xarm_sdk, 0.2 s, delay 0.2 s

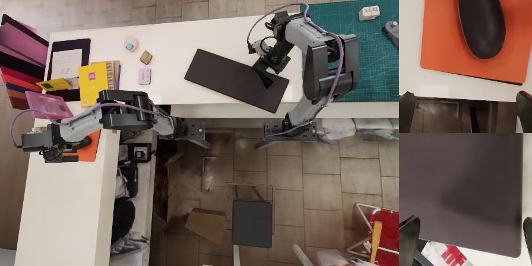R 220 -155 27, -21 27 -94, 79 -53 -32, 87. L -85 636 149, -5 69 -72, 100 8 0, 86. Camera -123 5 856, 13 16 -98, 3 -99 -16
right.set_servo_cartesian([219.8, -155.4, 27.0, -160.9, -6.0, 54.0])
right.set_gripper_position(850)
left.set_servo_cartesian([-85.4, 636.0, 148.6, 179.9, -44.1, 94.3])
left.set_gripper_position(843)

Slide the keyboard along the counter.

right.set_servo_cartesian([204.9, -140.7, 21.5, -156.5, -6.5, 51.9])
right.set_gripper_position(849)
left.set_servo_cartesian([-86.1, 636.6, 148.5, 180.0, -44.0, 94.5])
left.set_gripper_position(847)
